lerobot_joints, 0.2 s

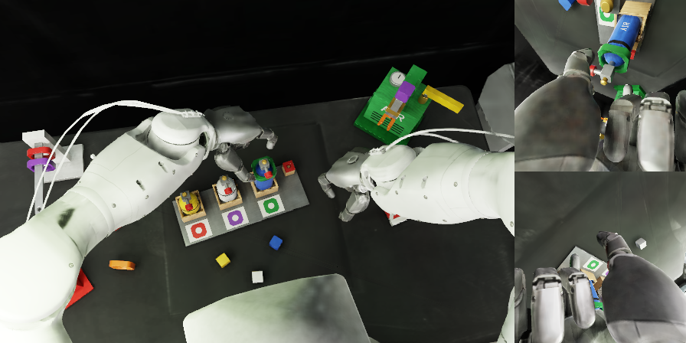R joints 139 -19 -83 108 -49 -14 1, 388 -186 100, -28 0 -96, -95 -14 28, 41, tips -55 -70 201, -52 -119 200, -27 -76 100, -7 -79 93, 14 -82 85. L joints 107 -18 -35 68 -71 4 21, 497 -33 142, -23 -27 -94, 79 -62 -1, 66, tips -54 58 198, -53 135 199, -26 77 98, -6 78 94, 16 80 88. Camera 170 25 1028, 32 -6 -94, -18 -98 0
{"right_j1.pos": 139.2, "right_j2.pos": -19.1, "right_j3.pos": -83.2, "right_j4.pos": 107.7, "right_j5.pos": -48.9, "right_j6.pos": -14.0, "right_j7.pos": 1.4, "right_grip.pos": 43, "right_thumb_x.pos": -55.0, "right_thumb_y.pos": -69.7, "right_thumb_z.pos": 200.7, "right_index_x.pos": -51.8, "right_index_y.pos": -119.3, "right_index_z.pos": 200.0, "right_middle_x.pos": -27.4, "right_middle_y.pos": -76.0, "right_middle_z.pos": 99.8, "right_ring_x.pos": -7.0, "right_ring_y.pos": -78.7, "right_ring_z.pos": 92.6, "right_little_x.pos": 13.8, "right_little_y.pos": -82.0, "right_little_z.pos": 84.5, "left_j1.pos": 106.9, "left_j2.pos": -18.5, "left_j3.pos": -35.0, "left_j4.pos": 67.6, "left_j5.pos": -71.4, "left_j6.pos": 3.6, "left_j7.pos": 20.8, "left_grip.pos": 68, "left_thumb_x.pos": -54.5, "left_thumb_y.pos": 57.7, "left_thumb_z.pos": 198.3, "left_index_x.pos": -53.1, "left_index_y.pos": 135.5, "left_index_z.pos": 198.8, "left_middle_x.pos": -25.8, "left_middle_y.pos": 77.2, "left_middle_z.pos": 98.4, "left_ring_x.pos": -5.5, "left_ring_y.pos": 78.3, "left_ring_z.pos": 94.0, "left_little_x.pos": 15.9, "left_little_y.pos": 80.4, "left_little_z.pos": 88.2}

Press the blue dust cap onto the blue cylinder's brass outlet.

{"right_j1.pos": 139.2, "right_j2.pos": -19.1, "right_j3.pos": -83.2, "right_j4.pos": 107.7, "right_j5.pos": -48.9, "right_j6.pos": -14.0, "right_j7.pos": 1.4, "right_grip.pos": 45, "right_thumb_x.pos": -55.0, "right_thumb_y.pos": -70.2, "right_thumb_z.pos": 200.6, "right_index_x.pos": -51.6, "right_index_y.pos": -118.8, "right_index_z.pos": 199.9, "right_middle_x.pos": -27.4, "right_middle_y.pos": -76.1, "right_middle_z.pos": 99.8, "right_ring_x.pos": -7.0, "right_ring_y.pos": -78.7, "right_ring_z.pos": 92.6, "right_little_x.pos": 13.9, "right_little_y.pos": -81.9, "right_little_z.pos": 84.6, "left_j1.pos": 107.2, "left_j2.pos": -18.7, "left_j3.pos": -35.0, "left_j4.pos": 67.8, "left_j5.pos": -71.3, "left_j6.pos": 3.8, "left_j7.pos": 20.9, "left_grip.pos": 71, "left_thumb_x.pos": -54.5, "left_thumb_y.pos": 57.7, "left_thumb_z.pos": 198.3, "left_index_x.pos": -53.1, "left_index_y.pos": 135.4, "left_index_z.pos": 198.8, "left_middle_x.pos": -25.8, "left_middle_y.pos": 77.2, "left_middle_z.pos": 98.5, "left_ring_x.pos": -5.5, "left_ring_y.pos": 78.3, "left_ring_z.pos": 94.0, "left_little_x.pos": 15.9, "left_little_y.pos": 80.4, "left_little_z.pos": 88.2}
